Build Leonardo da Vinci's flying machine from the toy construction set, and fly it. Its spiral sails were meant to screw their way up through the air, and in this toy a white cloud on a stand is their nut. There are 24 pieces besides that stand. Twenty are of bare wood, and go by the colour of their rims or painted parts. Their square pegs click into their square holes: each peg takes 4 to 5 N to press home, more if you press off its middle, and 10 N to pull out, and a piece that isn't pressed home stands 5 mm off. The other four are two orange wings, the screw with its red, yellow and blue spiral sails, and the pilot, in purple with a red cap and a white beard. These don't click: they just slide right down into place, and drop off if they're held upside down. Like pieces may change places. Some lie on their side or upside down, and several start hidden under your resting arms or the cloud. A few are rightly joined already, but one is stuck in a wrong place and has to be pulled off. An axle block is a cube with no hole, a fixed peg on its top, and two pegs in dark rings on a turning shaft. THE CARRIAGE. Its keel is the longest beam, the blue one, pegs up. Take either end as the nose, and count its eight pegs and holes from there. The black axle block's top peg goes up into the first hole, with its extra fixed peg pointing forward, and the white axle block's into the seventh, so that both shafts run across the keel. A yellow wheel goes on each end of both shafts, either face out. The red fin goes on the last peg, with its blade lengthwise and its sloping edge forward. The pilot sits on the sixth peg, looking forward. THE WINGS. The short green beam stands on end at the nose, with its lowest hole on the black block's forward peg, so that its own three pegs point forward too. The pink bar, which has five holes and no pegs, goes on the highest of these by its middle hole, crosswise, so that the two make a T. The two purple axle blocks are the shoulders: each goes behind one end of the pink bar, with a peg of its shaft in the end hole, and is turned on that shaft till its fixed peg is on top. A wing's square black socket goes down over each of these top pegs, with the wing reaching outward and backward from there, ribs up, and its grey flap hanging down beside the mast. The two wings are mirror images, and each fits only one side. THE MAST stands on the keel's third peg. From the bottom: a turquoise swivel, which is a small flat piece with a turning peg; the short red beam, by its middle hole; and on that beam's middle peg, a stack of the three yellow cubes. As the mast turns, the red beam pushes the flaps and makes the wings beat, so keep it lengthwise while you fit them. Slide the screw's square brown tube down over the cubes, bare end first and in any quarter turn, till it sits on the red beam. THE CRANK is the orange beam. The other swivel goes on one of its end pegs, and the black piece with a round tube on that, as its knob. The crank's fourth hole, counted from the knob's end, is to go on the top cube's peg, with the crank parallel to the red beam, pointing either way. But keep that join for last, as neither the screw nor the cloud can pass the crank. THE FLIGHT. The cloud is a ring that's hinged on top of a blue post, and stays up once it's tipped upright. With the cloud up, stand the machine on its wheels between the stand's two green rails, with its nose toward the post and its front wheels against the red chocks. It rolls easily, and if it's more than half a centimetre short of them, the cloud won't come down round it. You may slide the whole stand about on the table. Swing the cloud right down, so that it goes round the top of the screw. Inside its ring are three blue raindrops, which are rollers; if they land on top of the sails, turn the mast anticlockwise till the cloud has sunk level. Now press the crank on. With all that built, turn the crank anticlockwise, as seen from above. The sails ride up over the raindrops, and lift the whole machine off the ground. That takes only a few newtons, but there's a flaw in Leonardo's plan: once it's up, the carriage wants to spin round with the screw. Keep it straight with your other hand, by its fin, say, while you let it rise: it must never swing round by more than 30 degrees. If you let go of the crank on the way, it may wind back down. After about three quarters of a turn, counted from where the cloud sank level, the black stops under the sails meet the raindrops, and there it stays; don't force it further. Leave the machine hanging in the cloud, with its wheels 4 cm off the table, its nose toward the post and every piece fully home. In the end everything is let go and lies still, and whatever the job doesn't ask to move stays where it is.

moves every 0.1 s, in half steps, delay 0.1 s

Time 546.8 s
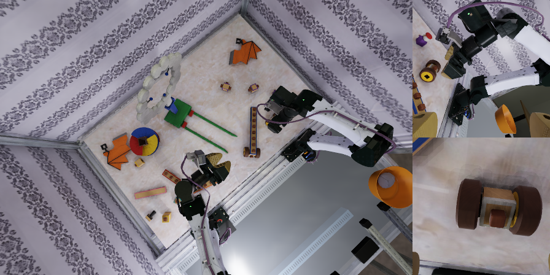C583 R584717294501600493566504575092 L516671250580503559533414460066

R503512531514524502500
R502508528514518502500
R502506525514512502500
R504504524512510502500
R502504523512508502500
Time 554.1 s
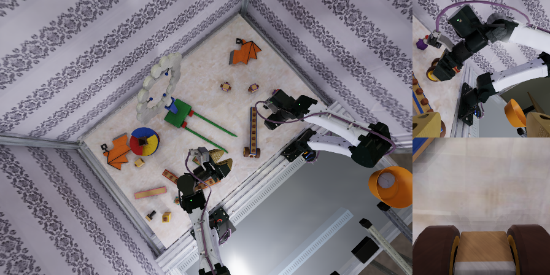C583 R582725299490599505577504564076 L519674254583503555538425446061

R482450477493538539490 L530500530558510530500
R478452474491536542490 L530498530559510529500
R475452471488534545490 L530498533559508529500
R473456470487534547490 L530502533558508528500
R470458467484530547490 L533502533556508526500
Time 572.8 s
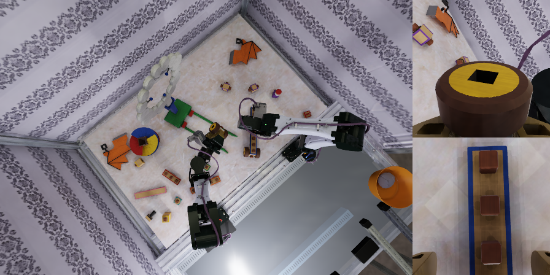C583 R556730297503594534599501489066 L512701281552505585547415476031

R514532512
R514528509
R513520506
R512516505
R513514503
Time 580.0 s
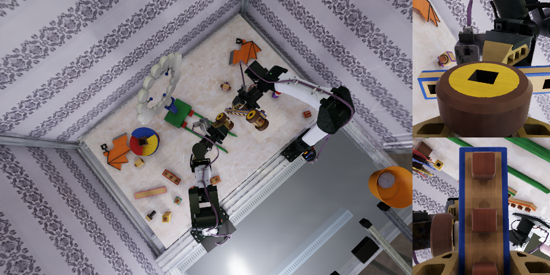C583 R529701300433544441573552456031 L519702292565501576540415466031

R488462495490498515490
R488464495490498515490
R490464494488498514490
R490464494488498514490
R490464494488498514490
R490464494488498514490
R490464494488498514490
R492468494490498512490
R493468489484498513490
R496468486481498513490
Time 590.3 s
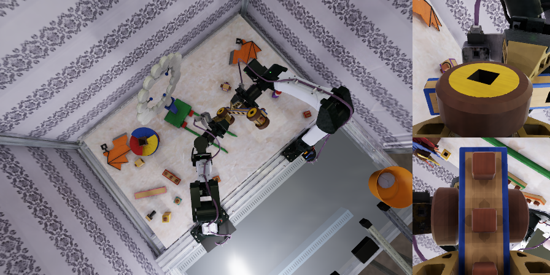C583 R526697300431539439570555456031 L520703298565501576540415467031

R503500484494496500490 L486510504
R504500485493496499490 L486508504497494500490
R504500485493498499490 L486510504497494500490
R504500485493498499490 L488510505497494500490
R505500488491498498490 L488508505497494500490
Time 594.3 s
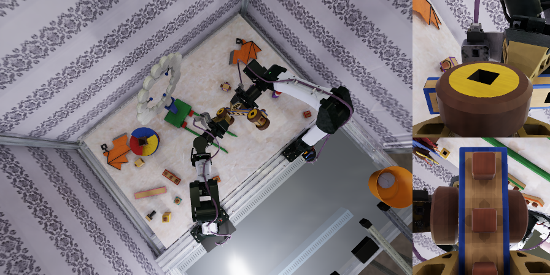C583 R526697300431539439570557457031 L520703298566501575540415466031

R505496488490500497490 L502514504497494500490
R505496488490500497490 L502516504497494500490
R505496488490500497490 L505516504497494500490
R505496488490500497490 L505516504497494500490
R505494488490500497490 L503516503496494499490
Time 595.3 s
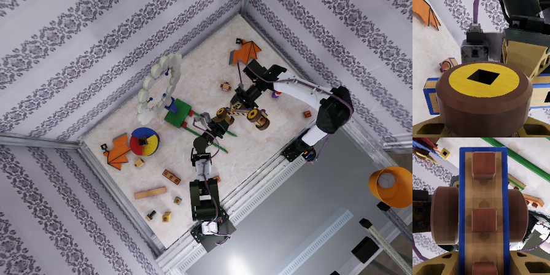C583 R526697300431539439570557458031 L520703298566500575540415465031

R505494488490500497490 L503514503496494499490
R505494488490500497490 L500510497496496499490
R505494488490500497490 L496506492497498500490
R505494488490500497490 L495502491
R505494488490500497490 L492500488500500500490
R505494488490500497490 L499500486
R505494488490500497490 L506500487502500501490
R505494491490500497490 L512500486503500503490
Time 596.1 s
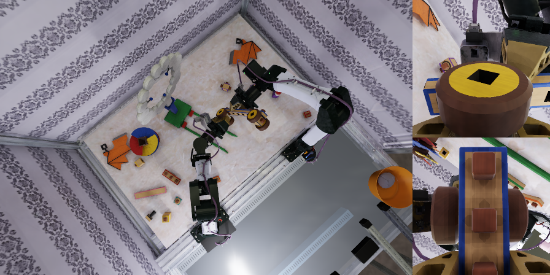C583 R526697299432539439571557458031 L520703297566499575540416464031

R506494492491500498490 L515500489
R505494494491500498490 L513500490
R504494495491502498490 L512500492
R505494497493502499490 L512500492
R505496497493502499490 L512500492
R504494495493500499490 L512500492
R504494495493500499490 L511498493
R504494498493502499490 L511498493
R504494498493502499490 L511498493
R503494497493500499490 L511498493
R503494497493500499490 L511498493
R504494498493502499490 L511498493
R504494498493502499490 L511498493
R504494498493502499490 L511498493
R503494497493500499490 L511498493
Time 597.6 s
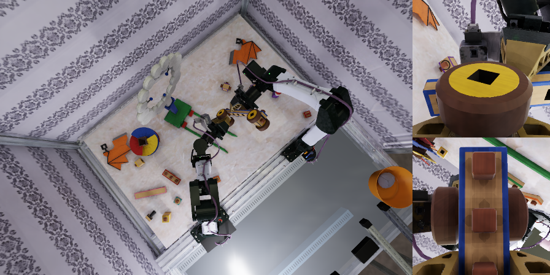C583 R526697298432539438571556457031 L520704297566499575540416464031

R504494498493500499490 L511498493
R504494498493502499490 L512498495
R504492498 L509496495
R501492498 L508496496
R501490498 L508496496
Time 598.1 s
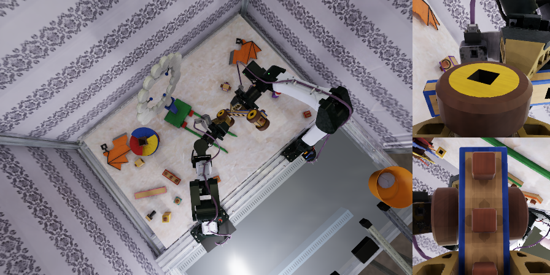C583 R526698298432539438572554457031 L521704296566499575541416464031

R501490498 L508494496
R502490501 L507494498
R500490500 L507494498
R500490500 L507494498
R500490500 L507494498
R500490500 L502494494
R502490501 L496494492
R500490500 L496494492
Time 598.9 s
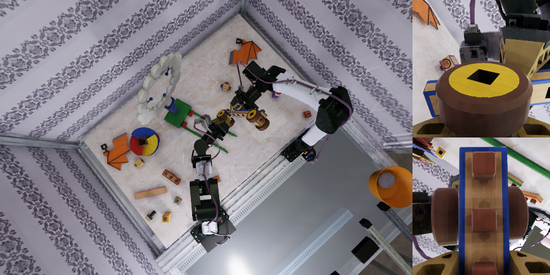C583 R526698298433539437572554456031 L521704296565499576541416464031

R500490500 L502494491
R500492503 L519486487504508501490
R498498509506500502490 L542476481510516501490
R499500510509500502490 L548470480512520502490
R498502512510500503490 L548468480513520500490
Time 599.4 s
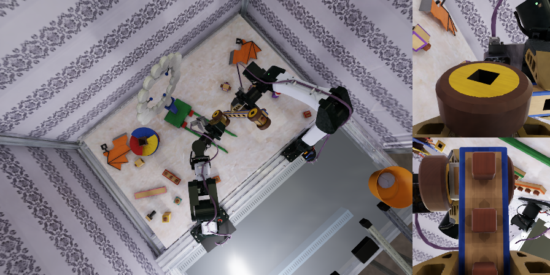C583 R527696296433535435572551453031 L515708297558503581544414472031

R497502513512502505490 L547466482513522500490
R496502515512502505490 L547464482513522500490
R496502515512502505490 L547464482513522500490
R496502515512500505490 L547464482513522500490
R496502515512500505490 L547464482513522500490
R496502515512502505490 L547464482513522500490
R496502515512502505490 L545466483513522500490
R496502515512502505490 L543466483513520500490
R496502515512500505490 L543466483513520500490
R496502515512500505490 L541466485513518500490
R496502515512500505490 L543466483513520500490
R496502515512500505490 L540466484513518500490
R494502513513500506490 L540466484513518500490
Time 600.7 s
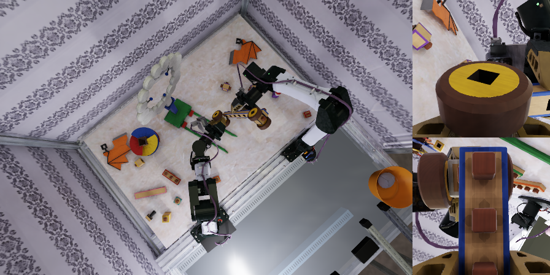C583 R527696296433535435572550452031 L515708297558503581544414472031

R494502513513500506490 L538466485513518500490
R493502515513500506490 L538464485513518500490
R493502515513500506490 L538464485513518500490
R493502515513500506490 L538466485513518500490
R493502515513500506490 L538464485513518500490
R493502515513500506490 L538466485513518500490
R493502515513500506490 L538466485513518500490
R494500513513500506490 L536466486513518500490
R494500513510500506490 L533466486513518500490
R495498509507500504490 L529466488513516500490
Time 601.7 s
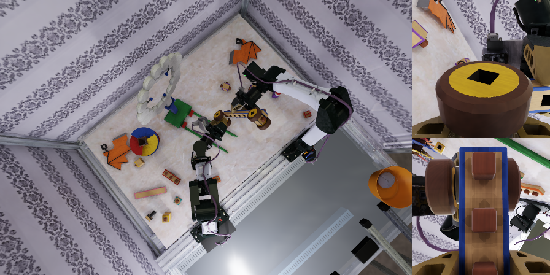C583 R527697297433536436572552454031 L517708296559503581543415471031

R496498507506502502490 L531464482514520502490
R498496506 L535460477516524500490
R498498506 L536460476517526501490
R500498503 L529462478516524500490
R503498503 L524464481513520500490
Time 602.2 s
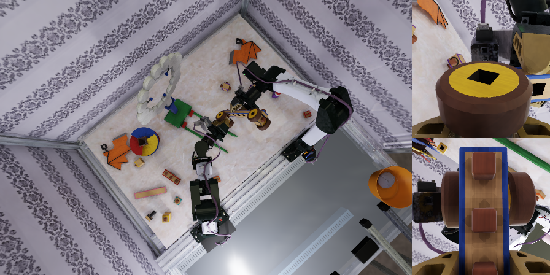C583 R526697298432537437571555455031 L520707295563501578542415467031

R503498503 L518468484512516502490
L512474489508510499490
L507476495507506501490
L503480500506502500490
L500480500503500500490
L500480500
L503482500
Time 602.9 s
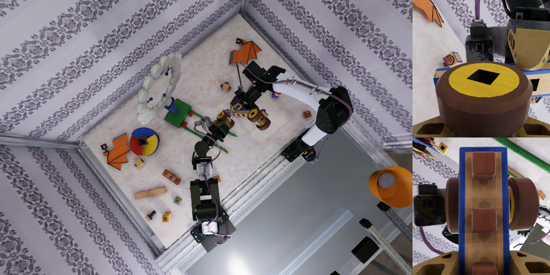C583 R526697298432537437571555455031 L520706295564500577541416466031

L504480498
L504480498
L504480498
L505480497
L504480498
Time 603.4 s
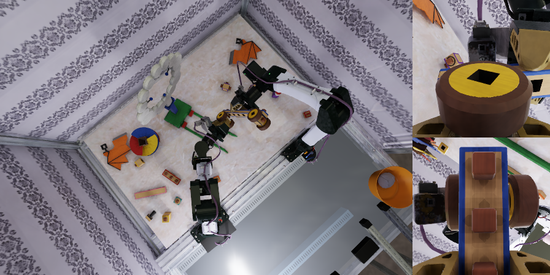C583 R526696298432537437571555455031 L520706295564500577542416466031

L505482497504504501490
L505480497504504501490
L505480497504504501490
L505480497504504501490
L505480497504504501490
L505480497504504501490
L505482497
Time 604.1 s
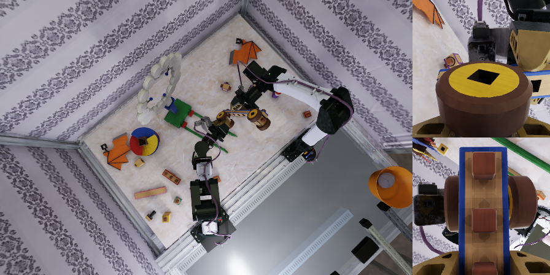C583 R526696298432537437571554455031 L520706295564500577542416466031

L504488498
L504496498
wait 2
L504498498
L507496495
L508494494
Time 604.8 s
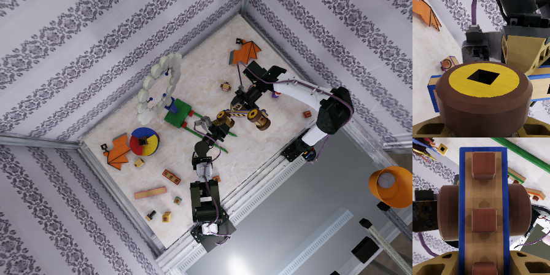C583 R527697298432537437571554455031 L520704295564499577542416465031

L508492494
L505496494
L502502494
L501508496
L501508496
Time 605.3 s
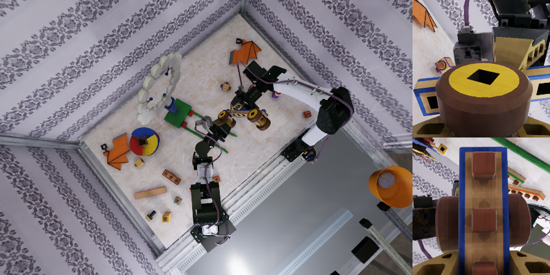C583 R527697298432537437571554455031 L522702294564498576542417463031

L501508496
L501508496
L501508496
L500506497
L500506497
L500506497
L500506497
L500504497
L500504497
L500504497
L500504497
L500504497
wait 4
R498500496
R498500493500498500490
R498498493 L500500500
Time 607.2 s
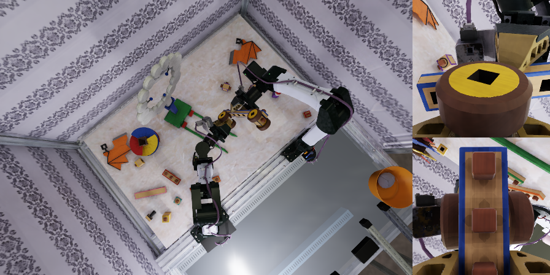C583 R527697297432537437571554455031 L522703294565499576542417464031

R497496495 L502498501
R495496493
R496496492502496501490
R495496491 L503498503
R495496491 L503498503
R495496491 L498500506
R495496493 L492500509500496500490
R495496493 L485502511
R495496493 L480504515500494500490
R495496493 L480502515
R495496493 L480504517
R495496493 L475506518500494500490
R495496493 L476504519500494500490
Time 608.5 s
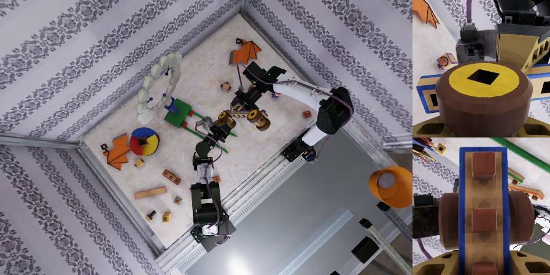C583 R527697297432537437572554455031 L522703294565500576542416465031

R495496493 L472506521500492500490
R497496495 L471506522500492500490
R497496497 L474506522500492500490
R497496497 L475506521500492500490
R497496497 L479506519500494500490
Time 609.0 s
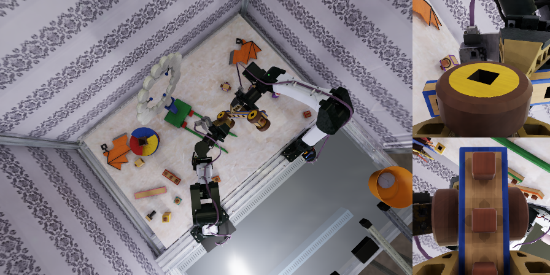C583 R526697296433537436572554456031 L521703294564500577542416466031

R497496497 L479506519500494500490
R497496497 L479506519500494500490
R497496497 L479506519500494500490
R497496497 L479506519503494500490
R497496497 L480506517503494500490
R498496496 L480506515503494500490
R501496496 L481506513503494500490
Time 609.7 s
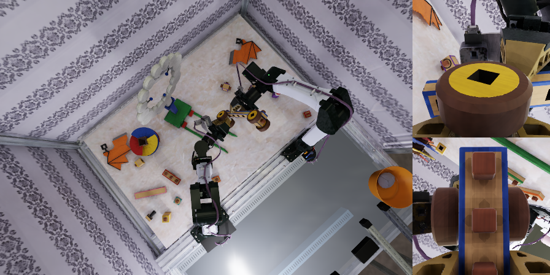C583 R526697297432537437571555456031 L520703295564501577542416466031

R501496496 L481506513503494500490
R500496494 L481506513503494500490
R500496494 L481506513503494500490
R500496494 L481506513503494500490
R501496496 L481506510503494500490
R501494493 L484504507500492500490
R502494491 L484504507500492500490
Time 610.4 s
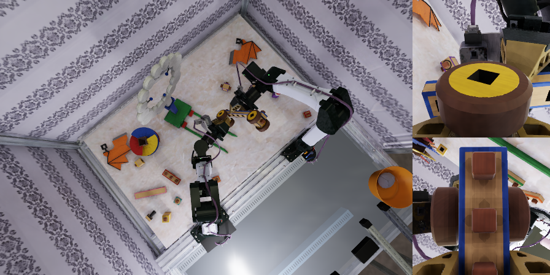C583 R526697297432538437571556457031 L520704296564500576542416464031

R502494491494498498490 L484504507498492499490
R502494491494498498490 L484504507498492499490
R502494491494498498490 L484504507498492499490
R502494491494498498490 L485504506498492499490
R502496491494498498490 L485506506498492499490
R505496491494500498490 L485506506497492500490
R505498491493500496490 L488508505496494499490
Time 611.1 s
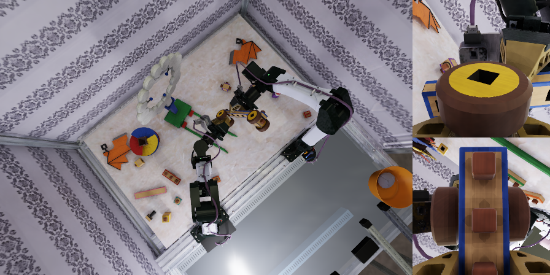C583 R525697297432538437571557458031 L520703296564499577542417463031

R505500491493500496490 L488508505496494499490
R505500491493500496490 L488508505496492499490
R505500491493500496490 L489508507496490499490
R505498491493500496490 L489508507494486500490
R505498491493500496490 L491508508494484500490
R505500491493500496490 L491508508494480500490
R505500491493500496490 L494508508493476502490
R505500491493500496490 L494506508493474502490
R506498490493500496490 L495504506493474502490
R505494488491498498490 L496502505493474502490
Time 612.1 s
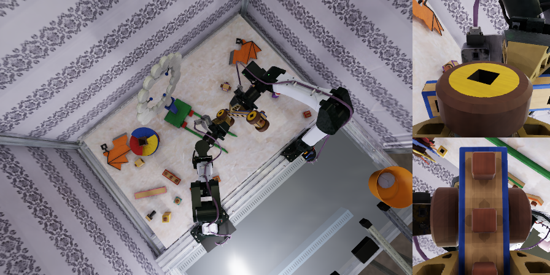C583 R525698298432540438571557459031 L520704297561499579543417466031

R505492488488498498490 L496498502493474502490
R506490487487498500490 L497494500493476502490
R504490485487498500490 L498496499492478504490
R506492484486498498490 L501496496492482504490
R506492484486498498490 L502494494493484502490
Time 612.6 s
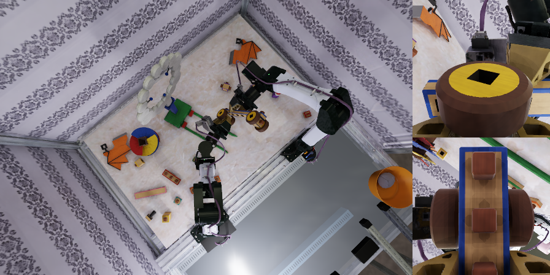C583 R525698298432541439571557459031 L521704298555501584546417470031

R504484470480496502490 L508490496494488500490
R502476457473492504490 L513488497497492500490
R501466443466488506490 L520484501499494502490
R500458432462486508490 L526482503
R500450422455484510490 L530478504502498501490
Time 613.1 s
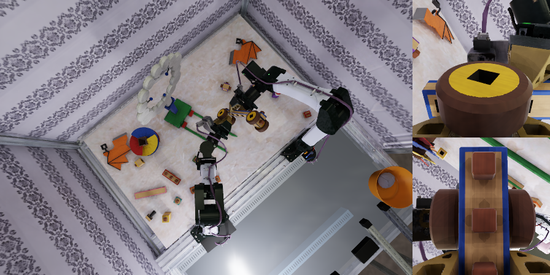C583 R525698298432541439571557459031 L521704298553501585547417472031

R499444411451480511490 L532476509
R499444411451480511490 L530476507
R500444413451480511490 L530476507
R501454428460484508490 L525480505
R500462440464488506490 L517482504499496502490
R501470449469490506490 L513486503
R502474457473492504490 L512488502497494500490
R503474456473492504490 L512488502497494500490
R504478461476494504490 L509490502497494500490
R504482467477494502490 L507490501497494500490
R503484471480496502490 L504492501496492502490
R504488477482496500490 L506492500496492502490
R505490481486498498490 L504494498496492502490
R506494487487500500490 L501494498494492500490
R506494487486500498490 L503494497494492500490
R506494487486498498490 L504496498494492500490
R506494487487498500490 L504494498494492500490
R506494487486500498490 L503496497494492500490
R504492485486500498490 L504494498494492500490
R504494485486498498490 L503494497494492500490
R506494487486498498490 L503496497494492500490
R506492487486498498490 L503494497494492500490
R504482467479494500490 L510492501500494500490
R501472449471490504490 L516492503506496500490
R501462433462486505490 L526486506507498498490
R500452416454482508490 L534480510508500499490
R499446411451480509490 L537476512510500498490
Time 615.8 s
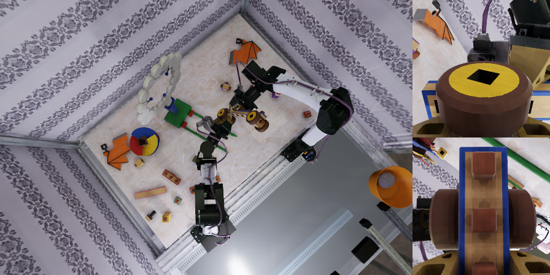C583 R525697298432540438571558459031 L521703298552501585548417472031

R500444403448480509490 L542474515510502498490
R500444406448480509490 L542468515507502501490
R502448408450480507490 L542464515503502505490
R502448408450480507490 L540468515505506504490
R502448408450480507490 L537470515505508504490
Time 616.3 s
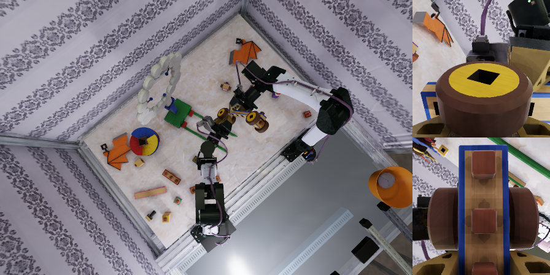C583 R525697298432539438571558459031 L521703298552500586548417471031

R502448408450480507490 L535474514507510501490
R500450406450480507490 L535480514508510499490
R500450406450480507490 L537484512510508498490
R502450405450480507490 L538486511512508495490
R502450405450480507490 L539488509511504493490
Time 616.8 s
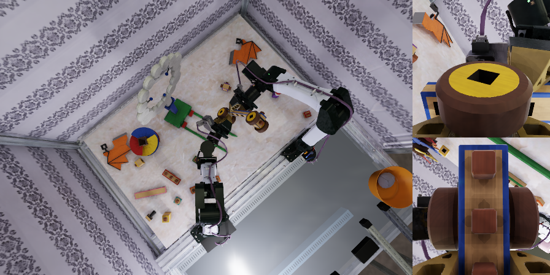C583 R525697298432539439570558459031 L521703299552498585548418469031

R502450405448480506490 L542488506508502494490
R502448405448480506490 L545486506504500495490
R502450405448480506490 L546484505503496497490
R503450403448480506490 L546480505501496498490
R503450403448480506490 L546476505500496500490
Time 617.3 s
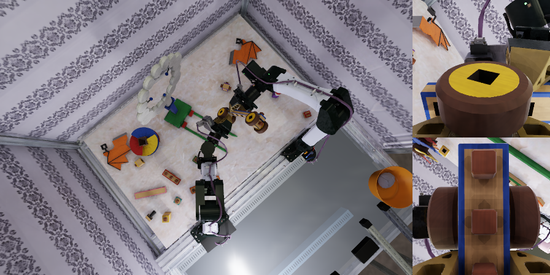C583 R525697298432539439570558459031 L521703299551496586547418468031

R503448403448480506490 L544472503497496503490
R503448403448480506490 L543468505496498505490
R503448403448480506490 L542472506497500503490
R503450403448478506490 L539480507502504501490
R503462419458482504490 L530488504500502500490
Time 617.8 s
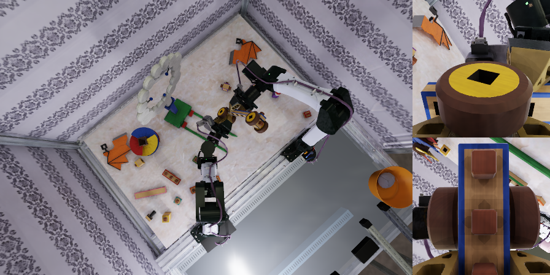C583 R525696298431539438570558459031 L521703299551498586548418469031

R504472433465486502490 L522492502498500499490
R505478444469490500490 L516496500497498500490
R504480446472490500490 L516498500
R506484453476492498490 L511500499
R505488460478492498490 L508502499496498499490
R507492464480494496490 L510504498494498500490
R507494470483496496490 L510506498494498500490
R508498475484496494490 L508506496493496499490
R507500480487498494490 L505508497493496499490
R509504484490498494490 L504510495493496499490
R509504484490498494490 L504510495493496499490
R509502484490498494490 L504510495493496499490
R509502484490498494490 L504510495493496499490
R509502484490498494490 L504510495493496499490
R509502484490498494490 L504510495493496499490
R509502484490498494490 L504510495493496499490
R509502484490498494490 L504510495493496499490
R509502484490498494490 L504510495493496499490
R509506489491500492490 L501510496493496499490
R509508495494502492490 L500512494493496499490
R510510498495502491490 L496514492492494501490
R510512501496502492490 L495514491490494499490
R510512501496502492490 L495514491490494499490
R510512501496502492490 L495514491490494499490
R510512501496502492490 L495514491490494499490
R510512501496502492490 L495514491490494499490
R510512501496504492490 L494514492492496501490
R510512503496504492490 L495514496493496499490
R510512506498504493490 L494514498493498499490
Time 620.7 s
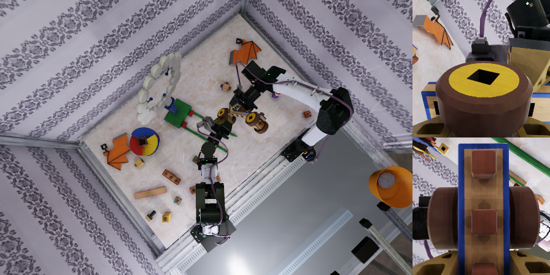C583 R525696297432539438570558459031 L521703298550499586548417471031

R510512506498504493490 L496514499494498500490
R510512506498504493490 L497514497494498500490
R509512505496504492490 L497514497494498500490
R509512505496504492490 L496512499494498500490
R509512502498504493490 L496512499494498500490
R509512502498502493490 L496514499494498500490
R509512502498502493490 L496514499494498500490
R509512502498502493490 L494512498494498500490
R509512502498504493490 L496512499494498500490
R509512502498504493490 L496514499494498500490
R509512502498502493490 L494512498494498500490
R507510504498502493490 L496512499494498500490
R507510504498502493490 L496512499494498500490
R507510504498504493490 L494512498494498500490
R507510504498504493490 L496512499494498500490
R507510504498502493490 L496512499494498500490
R507510504498502493490 L494512498494498500490
R507510504498504493490 L496512499
R507510504498504493490 L493512499494498500490
R507510504498504493490 L493512499
R507506498495502493490 L497510500
R506504492494500495490 L500508503
R505502488491500495490 L502508504
R503500487490500497490 L502508504497498500490
R506500490491500495490 L502508504
R505500491491500495490 L502506504
R505500491491500495490 L502506504
R505500491490500497490 L502506504
R505500491491500495490 L502506504
R505500491491500495490 L502506504
R505500491490500497490 L502506504
R505500491490500497490 L502506504
R506500490491500495490 L502506504
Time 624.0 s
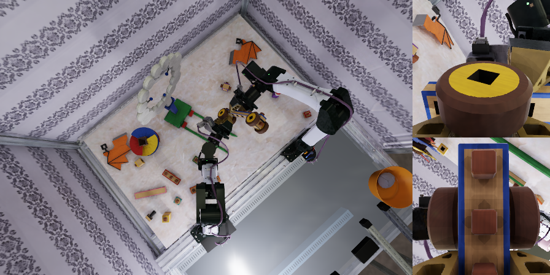C583 R525697297432539438571558459031 L522703298550499587548417471031

R506500490491500495490 L500506503
R502500494494500498490 L500502503
R500500500500500500490 L500500500500500500490
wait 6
L500500500500500500535
L500500500500500500535
L501498498500502500530
R495498503 L511486493507510501500
R495496503 L511484493508510499500
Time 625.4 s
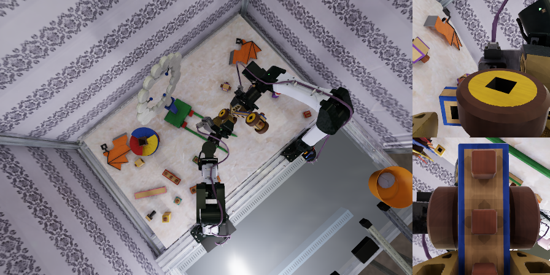C583 R526697297433540437572556458031 L520705299546502589549416477065

R495496503 L511484493508510499500
R495496503 L511484493508510499500
R495496503 L498484477508508499500
R495496503 L485484462508508499500
R495496503 L468486439499502502500
R495496503 L458478426495496503500
R495494503 L466478435495498503500
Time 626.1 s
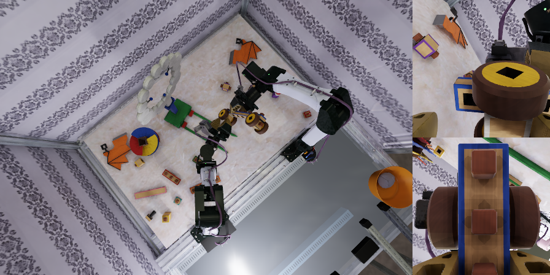C583 R526697297433541438572556459031 L516706294543506590550416481066

R504500498504502493490 L469484437489496504500
R515506494507504480490 L473492436482496503500
R518508494509506476490 L478494439483498501500
R526508491513506466490 L472492440482494500500
R532510487515506460490 L467500436476492501500
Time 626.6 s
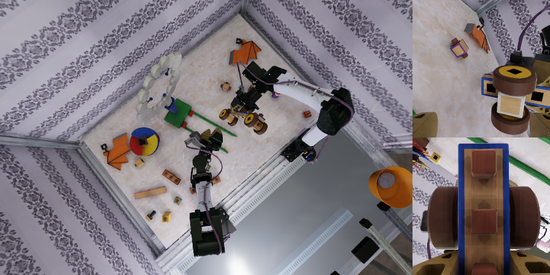C583 R527698297435546439575552459031 L504705283531517594553415498066

R530510489512506463490 L478506442479496500500
R532512490517508462490 L472504440476494501500
R534510494519508459490 L469512437473492498500
R529508496517506464490 L479514444476494498500
R532508496519506461490 L475514443476492498500
